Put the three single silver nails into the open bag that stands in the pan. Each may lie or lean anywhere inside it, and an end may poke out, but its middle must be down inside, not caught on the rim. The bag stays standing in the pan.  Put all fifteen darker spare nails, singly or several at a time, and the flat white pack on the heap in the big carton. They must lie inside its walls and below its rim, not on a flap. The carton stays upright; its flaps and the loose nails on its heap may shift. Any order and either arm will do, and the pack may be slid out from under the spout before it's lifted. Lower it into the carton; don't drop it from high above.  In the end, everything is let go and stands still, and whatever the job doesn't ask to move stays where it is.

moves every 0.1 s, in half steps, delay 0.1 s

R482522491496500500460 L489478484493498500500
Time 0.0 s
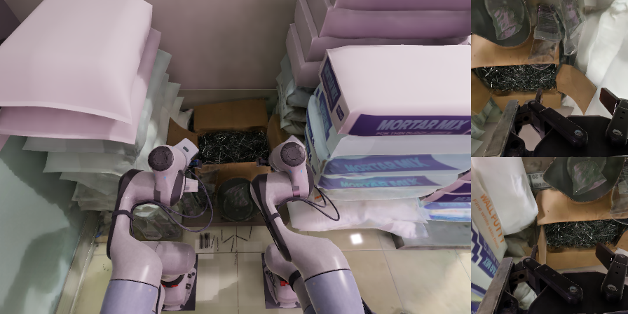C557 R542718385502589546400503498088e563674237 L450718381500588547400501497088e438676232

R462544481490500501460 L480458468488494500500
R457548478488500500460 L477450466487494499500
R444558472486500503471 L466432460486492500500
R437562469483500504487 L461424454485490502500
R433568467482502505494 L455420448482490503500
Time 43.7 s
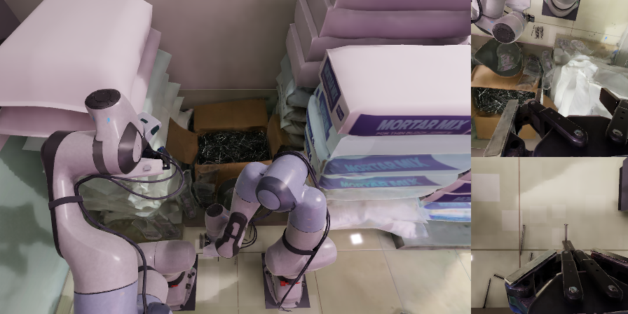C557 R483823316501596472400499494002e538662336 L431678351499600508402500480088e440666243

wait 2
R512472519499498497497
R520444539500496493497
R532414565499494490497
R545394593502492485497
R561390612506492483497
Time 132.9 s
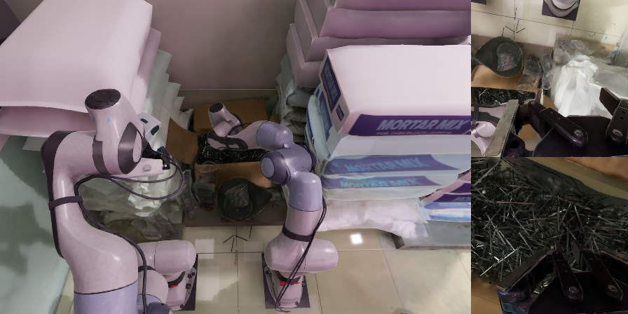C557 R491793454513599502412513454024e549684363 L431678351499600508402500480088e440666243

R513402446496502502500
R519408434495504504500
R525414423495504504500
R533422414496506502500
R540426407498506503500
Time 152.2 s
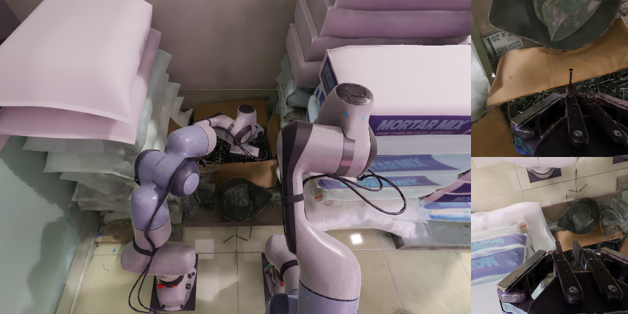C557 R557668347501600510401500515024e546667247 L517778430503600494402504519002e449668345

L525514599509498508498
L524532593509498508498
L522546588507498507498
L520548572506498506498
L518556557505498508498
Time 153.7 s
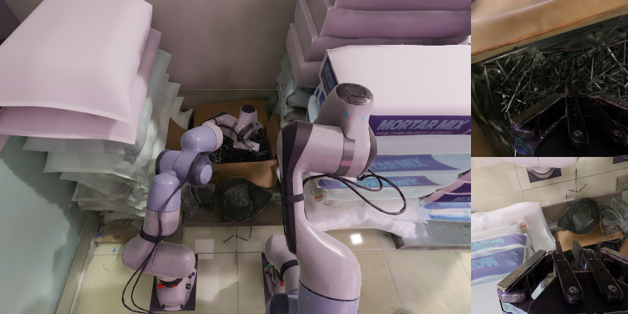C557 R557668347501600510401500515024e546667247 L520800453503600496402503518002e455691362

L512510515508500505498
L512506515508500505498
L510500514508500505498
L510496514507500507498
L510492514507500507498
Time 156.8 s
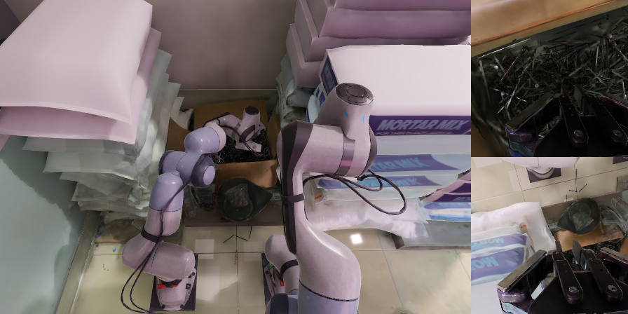C557 R557668347501600510401500515024e546667247 L521801455500600500402500518018e458693363

hold
hold
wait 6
L492466490504498512500
L487432480510496525500
L476404452516494539500
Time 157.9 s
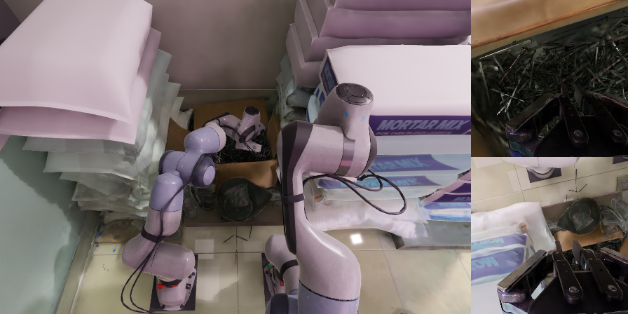C557 R557668347501600510401500515024e546667247 L521800454498600500402498518018e458691361

L471388427521492549500
L468404409514498537500
L465428402507506523500
L459454408500510512500
L453478411497510505500
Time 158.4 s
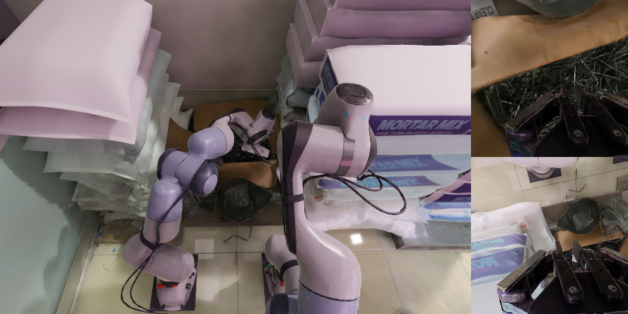C557 R557668347501600510401500515024e546667247 L519784441478597507404477518018e461677350

L460494410493512500500
L471500408490514496500
L479502403490514494500
L482502401491514492500
L484500402491516492500
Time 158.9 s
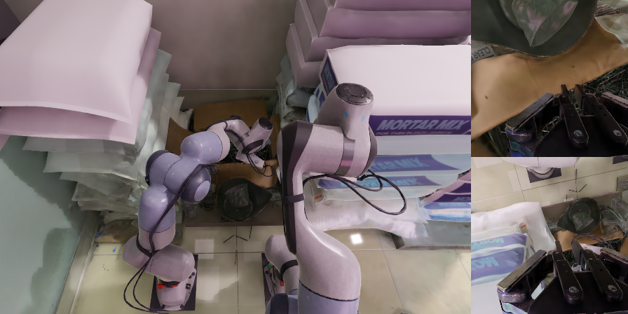C557 R557668347501600510401500515024e546667247 L512783424476597504407476526018e457666340

L484500402490516494500
L483498404490516494500
L484498407493514493500
L485498408493514493500
L485496408493514493500
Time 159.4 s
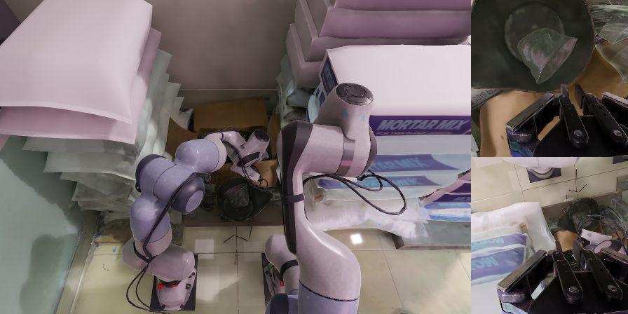C557 R557668347501600510401500515024e546667247 L508785405477597500409479536018e454659330

L487496409493514493500
L486494410493514493500
L486494410493514493500
L487494413493514493500
L488494414493514493500
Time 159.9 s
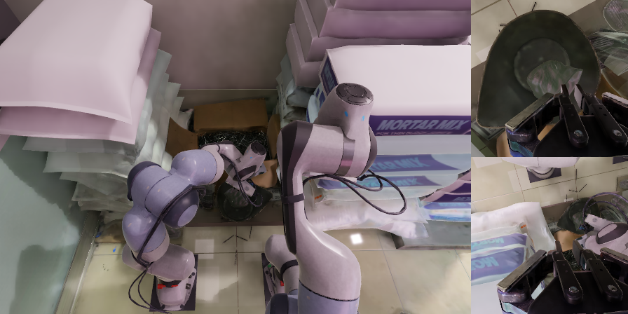C557 R557668347501600510401500515024e546667247 L505787387478597496413482545018e452654320

L490494415493514493500
L492492416493514493500
L493496415494516494500
L494498416494516494500
L497500415494516494500
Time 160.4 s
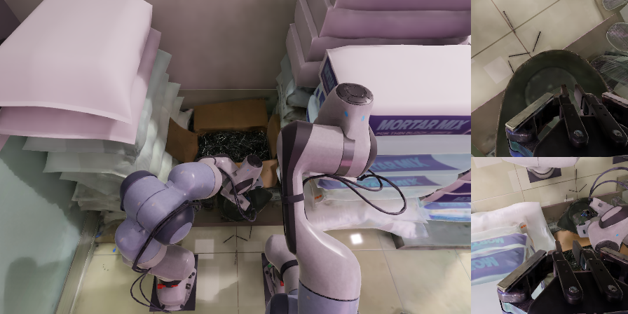C557 R557668347501600510401500515024e546667247 L500790369477597491417485553018e450651309

L498508418494514494500
L499514419495514492500
L500518422495514492500
L500530429499518487500
L501540435504522483500
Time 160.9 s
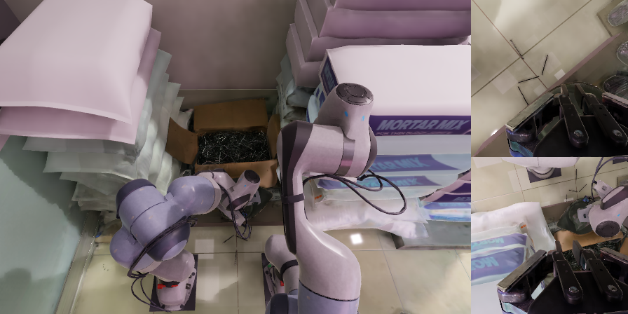C557 R557668347501600510401500515024e546667247 L497795352476596487422488561018e449649301

L503544440507522478500
L504556453508524477500
L504564467511526476500
L507568478509524475500
L512580484506526475500
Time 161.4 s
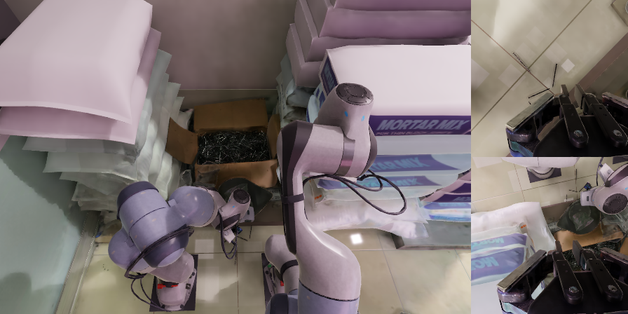C557 R557668347501600510401500515024e546667247 L493807341485599494430493571018e450650301

L518592490503526476500
L525596494498520477500
L528606494497502482500e602572648
L529612492501488487500e666590594
L527600498504484493500e683588543
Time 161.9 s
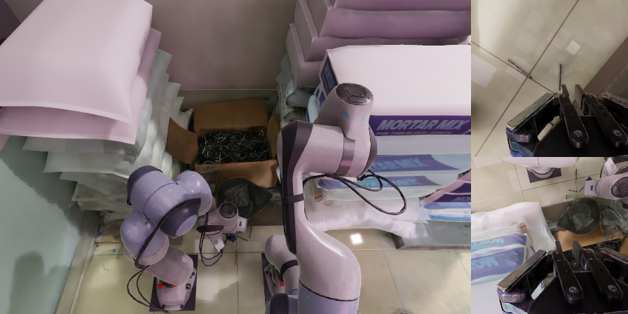C557 R557668347501600510401500515024e546667247 L492819338497600500440498580018e455654316

L523598508508488498500e707598499
L517592518509494501500e706602475
L511586528511498502500e689604464
L507578538510500504500e659598466
L506566542510502504500
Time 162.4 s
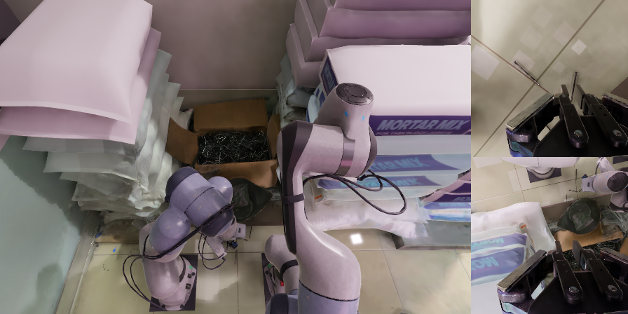C557 R557668347501600510401500515024e546667247 L494831333500600499434501575018e478665319

L506546542508502503500
L506532542506504499500
L508524543504508498500
L509522541504510498500
L508524540501516498500
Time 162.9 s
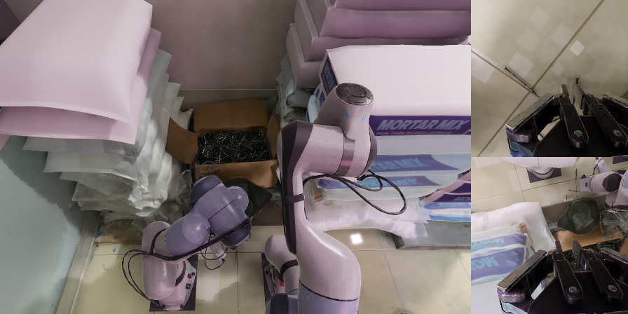C557 R557668347501600510401500515024e546667247 L493838333499600500436500577018e491674317

L506526539501518498500e517532530
L506522539501514498500
L506518535502510497500
L510514533504506498500
L511512531504504498500
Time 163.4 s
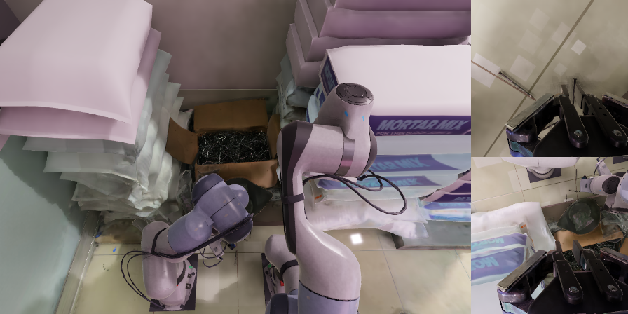C557 R557668347501600510401500515024e546667247 L492840334499600498440501580018e492677320

L512512529504504498500
L511510531506504499500
L511510528
L506508520
L501506513
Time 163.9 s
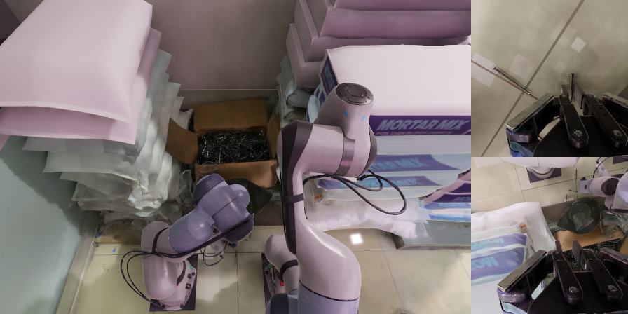C557 R557668347501600510401500515024e546667247 L494841337500600500442500581018e493678320

L498502506
hold
L498496499
L501494498
L499496497
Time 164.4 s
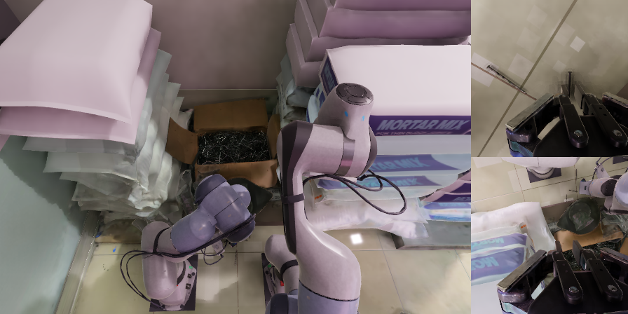C557 R557668347501600510401500515024e546667247 L494842339500600500442500581018e494679320

L499496497
L500496496
L500496496
L500496496
L498496496
L497496498
L497496498
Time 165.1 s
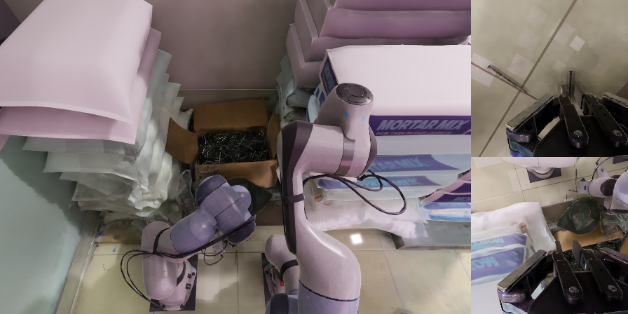C557 R557668347501600510401500515024e546667247 L494842338500600500443499582018e494679320

L497496498
L499496497
L501496498
L503496499
L503496499
L502500501
L501504503
L499508502
L500510500
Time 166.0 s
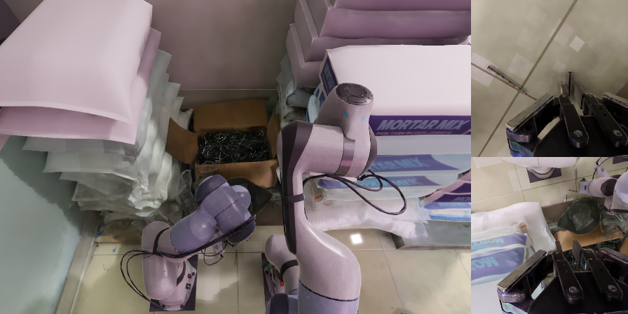C557 R557668347502600510401500515024e546667247 L494842338500600501442499581018e494679320

L498512499e504510512
L498514499e504512512
L498516496
L496516495
L497516498
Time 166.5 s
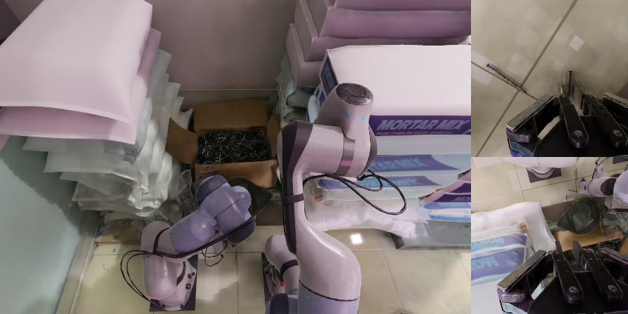C557 R557668347502600510401500515024e546667247 L494842339500600501441499581018e494679320

L496516500
L496516500
L496516500
L496516500
L496516500
L497514501
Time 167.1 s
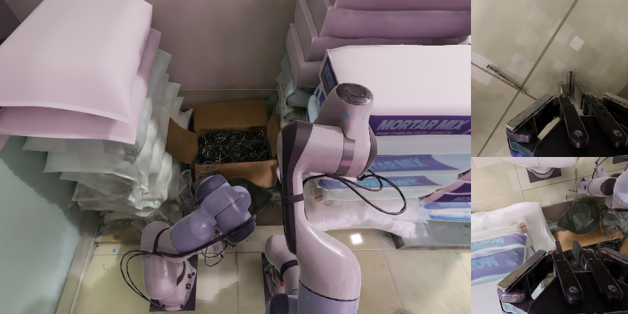C557 R557668347502600510401500515024e546667247 L494843338500600501442499581018e494680320

L501512503
L505508503
L507504504
L507502504
L505500503
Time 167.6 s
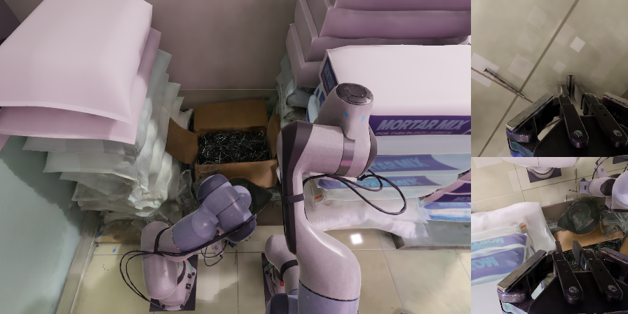C557 R557668347502600510401500515024e546667247 L493844338500600500442500581018e495681321

hold
hold
hold
L500500500500500500481
L500500500500500500481
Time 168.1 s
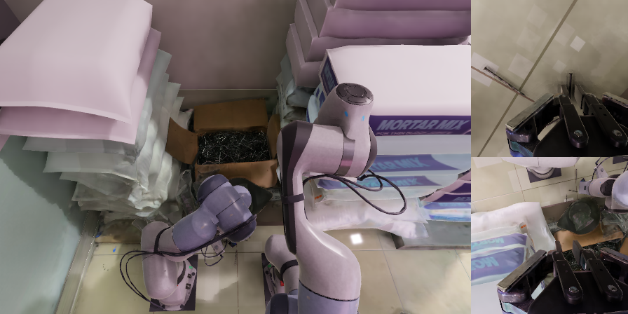C557 R557668347502600510401500515024e546667247 L493844339500600500442500581018e495681321

L500500500500500500483
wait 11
L499486497
L499472497
L499430497
L498390499
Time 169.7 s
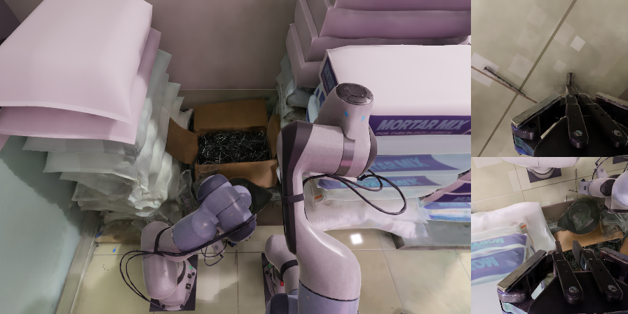C557 R557668347502600510401500515024e546667247 L493844338500600500443500582002e493680322

L501362506
L502346511503494495498e238334509
L494370517506494494498e283370495
L478404519507498497498e344410477
L468440513
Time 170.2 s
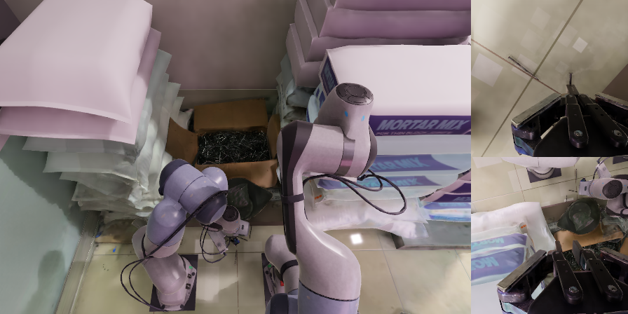C557 R557668347502600510401500515024e546667247 L497829338501600498442502581002e470664327

L474470500
L485484493
L490488496
L492486502
L491486504
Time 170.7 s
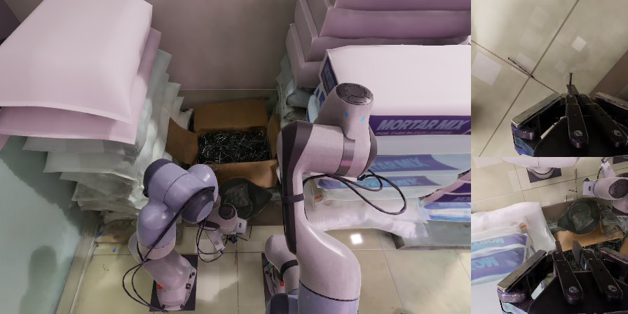C557 R557668347502600510401500515024e546667247 L495825338500600499442501581002e461659325

L492486505
L494486506
L495490504
L495494504
L499498502
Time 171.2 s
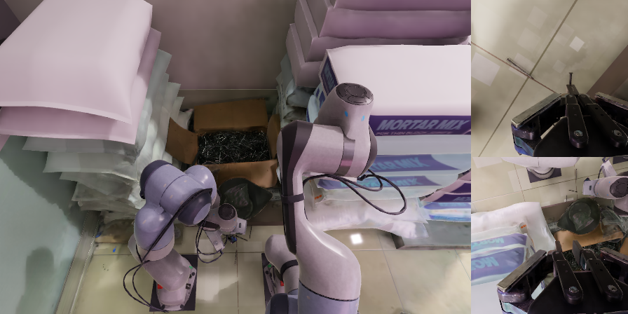C557 R557668347502600510401500515024e546667247 L494823338500600500442500582002e460657323

hold
L500504500
L503504499
L503504499
L503504499
L503504499
L503504499
L503504499
L502504501
L500504500
L500504500
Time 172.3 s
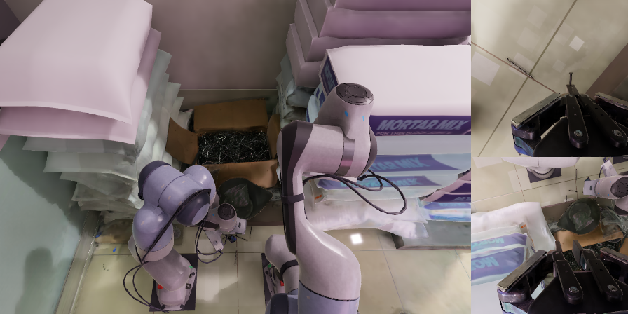C557 R557668347502600510401500515024e546667247 L493823338500600501442500581002e459657322

L500504500
L514474500500504514498
L527442498503508528498
L538414500506514539498e461454383
L542386505512518545498e460452361
L544368516516520546498e464458366
L550366522519520541498
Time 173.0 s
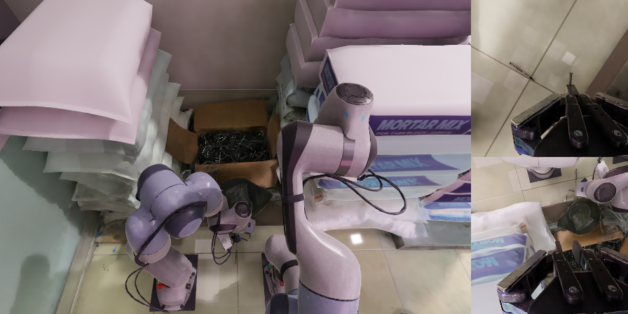C557 R557668347502600510401500515024e546667247 L497817338481598499447490584002e457654315

L556372543517518537498
L556380562513516535498
L552406578509504520498
L547428589507494504498
L539448591506486494498
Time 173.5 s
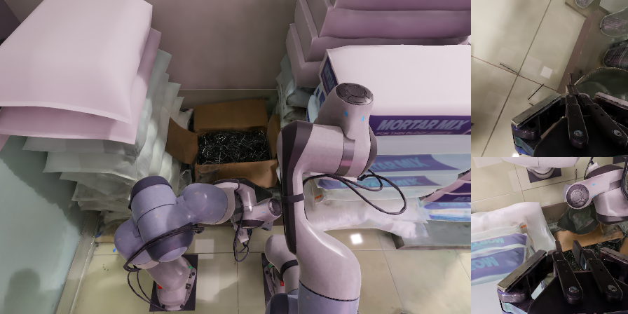C557 R557668347502600510401500515024e546667247 L505794346460591510459472587002e454651303

L526466597504484490498
L521474601504482490498
L521480601502482489498
L524486603503482488498
L527492603504482486498
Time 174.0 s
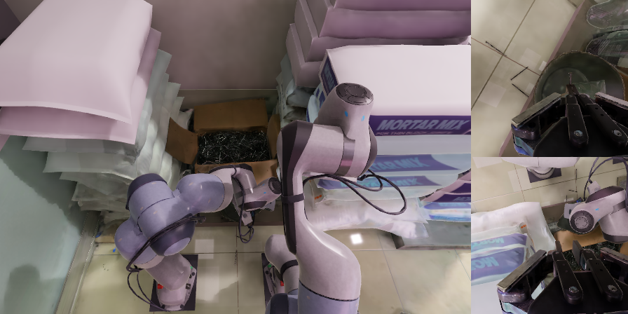C557 R557668347502600510401500515024e546667247 L508787363464593509449473582002e453651306

L530496602504482486498
L529496604504482486498e509518565
L529496606504482486498e508520566
L530494609507482485498
L530492616507482485498
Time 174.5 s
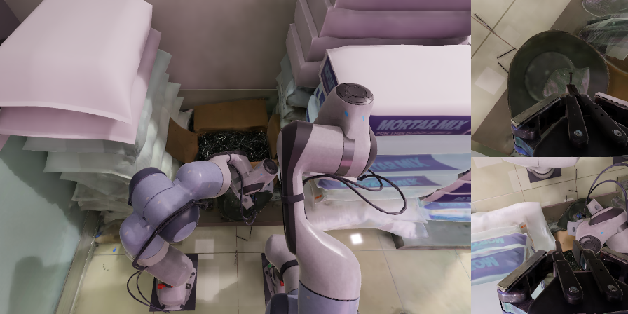C557 R557668347502600510401500515024e546667247 L509785379471595506438476575002e454653314

L530494616509482487498
L532494610510484488498
L531494612510484488498
L530494614512482489498
L527494614512482489498
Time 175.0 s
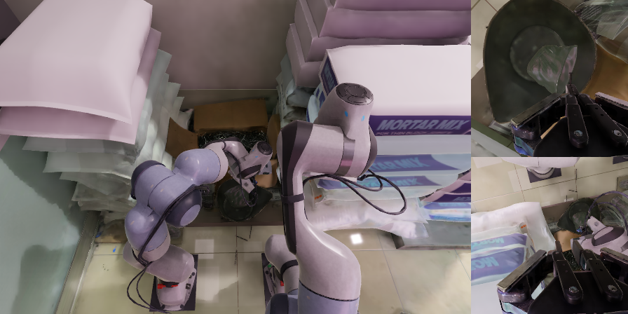C557 R557668347502600510401500515024e546667247 L512784397479598506428480567002e454655323

L526494616512480489498
L525496618512480489498
L526496616512480489498
L527498617512480489498
L527500617512478489498
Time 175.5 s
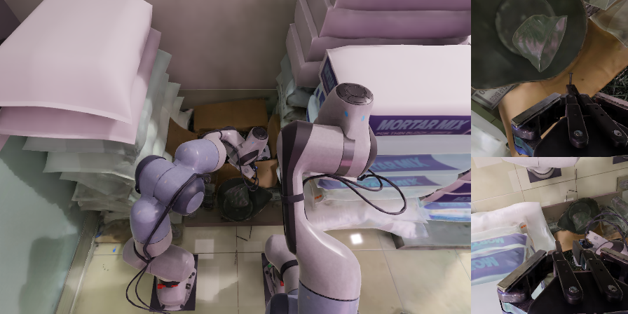C557 R557668347502600510401500515024e546667247 L513782415485599508421483558002e454660331

L529502615512478489498
L529512615511480490498
L529522615511480490498
L529530611513482491498
L530540602505502492498
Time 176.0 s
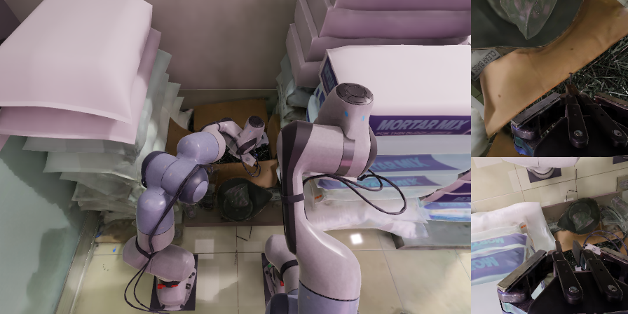C557 R557668347502600510401500515024e546667247 L515782433491599511414486549002e455666340

L528544594498520492498
L526550585493536493498
L526552578490542494498
L526542557492532495498
L528538546490528496498
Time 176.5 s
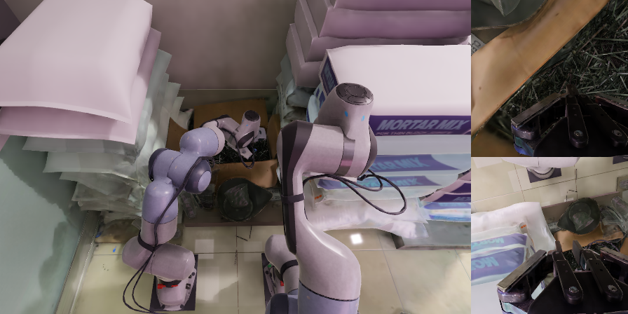C557 R557668347502600510401500515024e546667247 L517791446497600509422492563002e456676351

L527532536490524496498
L527528532489524498498
L524526529492520497498
L522520526494514498498
L519518522496512500498
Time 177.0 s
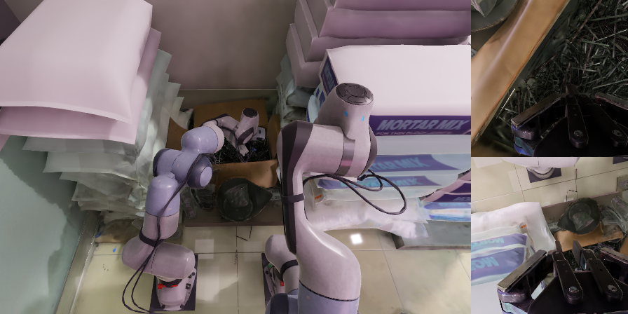C557 R557668347502600510401500515024e546667247 L518797451499600504434497575002e456684358

L518516521496510500498
L517516518496510500498
L516516520496512500498
L516518520496512500498
L515514517497508498498
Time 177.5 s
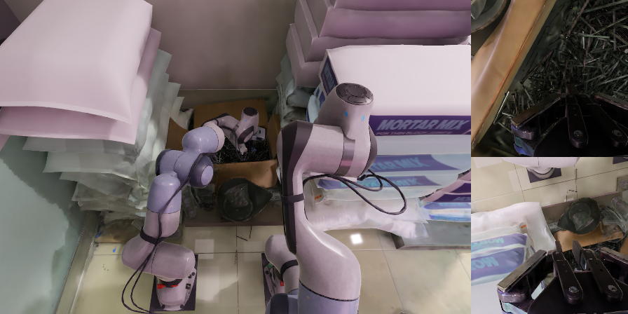C557 R557668347502600510401500515024e546667247 L519800453499600501440499580002e456689361

L515510514
L512506510
L512502508
L512500508
L512500508
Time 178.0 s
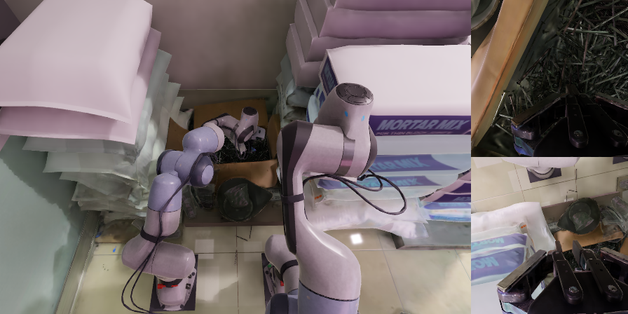C557 R557668347502600510401500515024e546667247 L520801454500600500442500582002e457691362

L508502505
L505504503
L502504501
hold
hold
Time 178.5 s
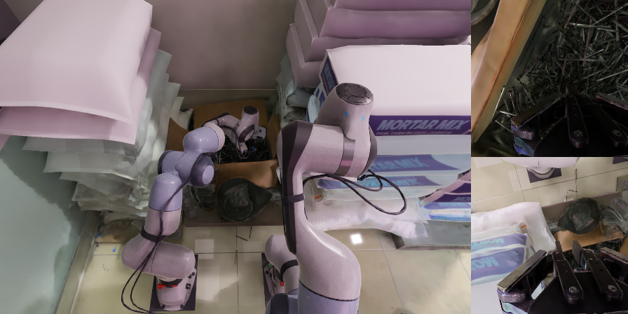C557 R557668347502600510401500515024e546667247 L521802455501600499442501581002e457693363

hold
L497498501
L494498501
L494498501
L494498501
L494498501
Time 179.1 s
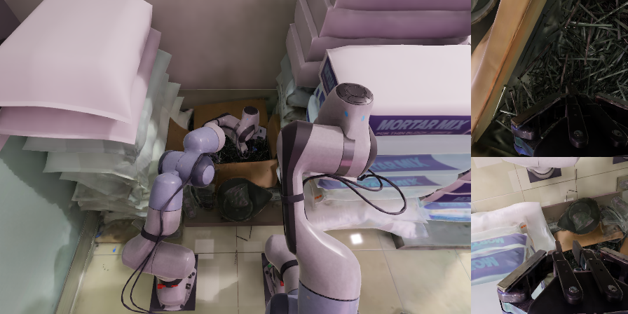C557 R557668347502600510401500515024e546667247 L522802455501600499442501581002e457693363

hold
hold
hold
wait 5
L498498499501500503516
L498498499501500503516
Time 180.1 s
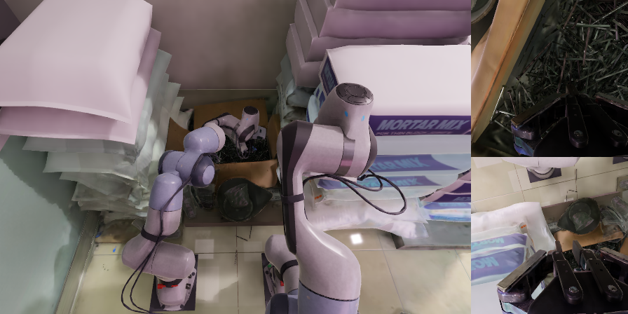C557 R557668347502600510401500515024e546667247 L521801455501600500442501581002e457693363

L499500497500500500516
hold
hold
hold
hold
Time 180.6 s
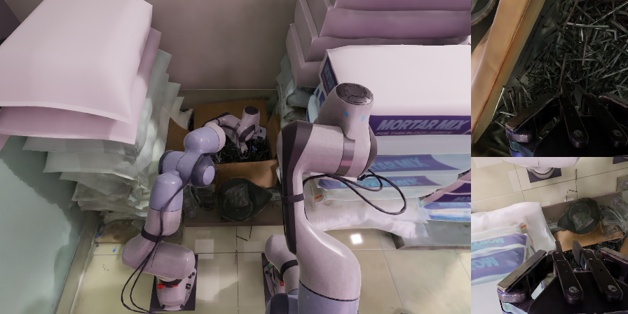C557 R557668347502600510401500515024e546667247 L521801455500600500442500582018e457692362

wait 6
L500466496
L502430494
L503392473
L502370452
L503388424498492499505
L500418403498484499505
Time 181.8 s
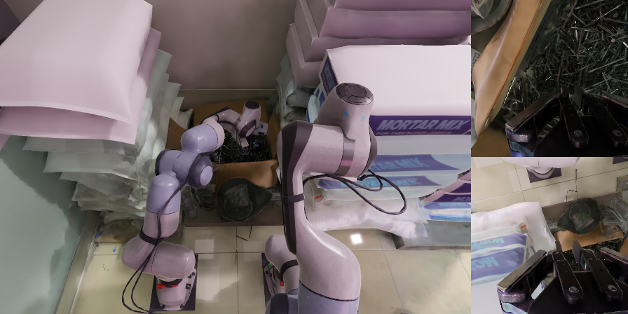C557 R557668347502600510401500515024e546667247 L522788454500600502442499581018e456686359

L499448393498480496500
L500478388499478494500
L500496391500476493500
L499506393503474492500
L500508391503474492500
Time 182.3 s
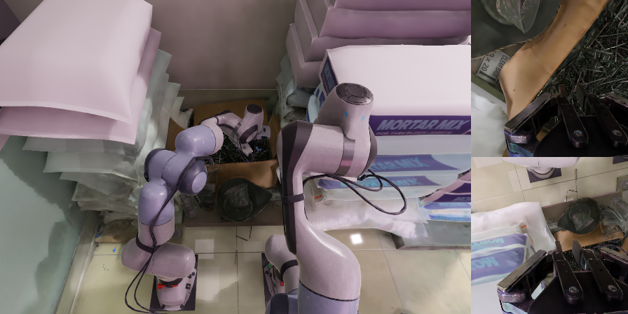C557 R557668347502600510401500515024e546667247 L522780436500600502432499573023e453671347

L502506392504474493500
L501502394504474493500
L503500395504474493500
L503498398504474493500
L505498399506474494500
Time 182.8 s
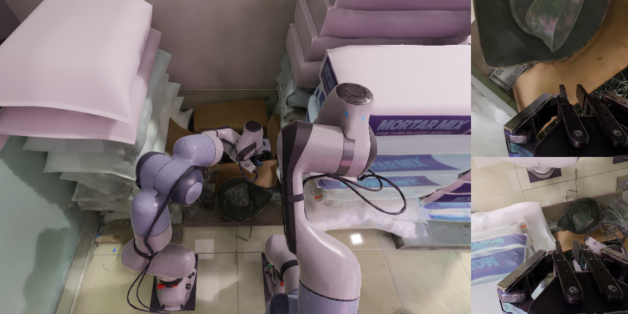C557 R557668347502600510401500515024e546667247 L523783417503600504420499560023e452662336

L507496400506474494500
L511496398506474494500
L511496400506474494500
L510494402506474494500
L510494402508474495500
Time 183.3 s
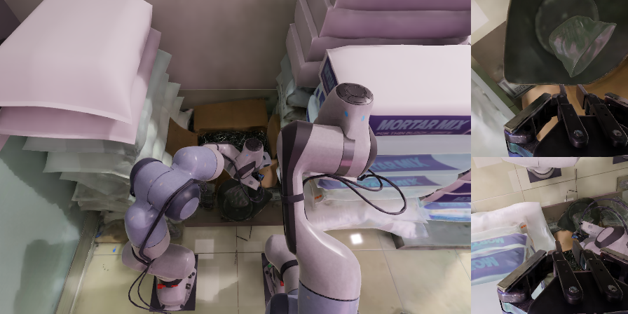C557 R557668347502600510401500515024e546667247 L523786399503600508411499546023e452656324

L511494405508476495500
L512494403508476495500
L511494405508476495500
L511492408508476495500
L510494409510476495500
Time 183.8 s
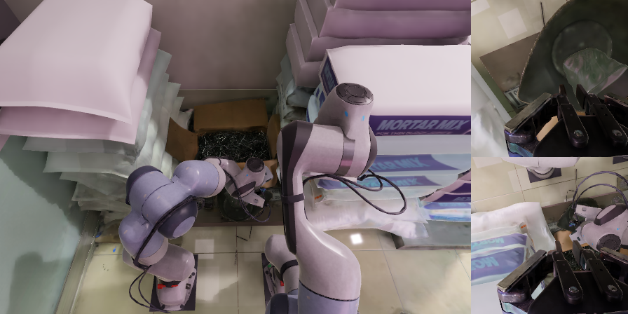C557 R557668347502600510401500515024e546667247 L524789380503599511405499530023e452652314

L512498410510476495500
L511500412511476498500
L512508415511476498500
L514514419511476498500
L513520423511478498500
